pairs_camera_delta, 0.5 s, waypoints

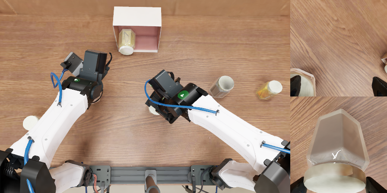R 48 39 705, -26 15 95, 79 60 12, 64. L -208 -91 709, -31 -32 89, 64 -77 -5, 81. Camera 791, 2 -31 -95

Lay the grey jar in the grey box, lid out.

R: position x=-7 y=-57 z=-9 rotation rx=+27.9 ry=+1.1 rz=-1.0 grip=-41 | L: position x=-67 y=+40 z=-27 rotation rx=-3.3 ry=-1.2 rz=-21.8 grip=-1
